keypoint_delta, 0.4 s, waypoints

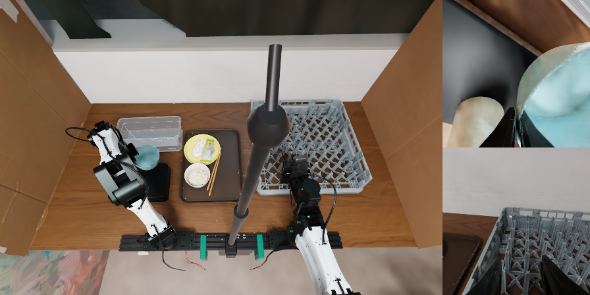R 261 775 413, -13 7 99, 99 -6 13, 33. L -379 876 441, 15 99 6, 78 -16 60, 4. Camera 1006, 0 86 51, 100 0 0

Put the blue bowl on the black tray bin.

R500500500496500499504499501 L403496465495499508502499513
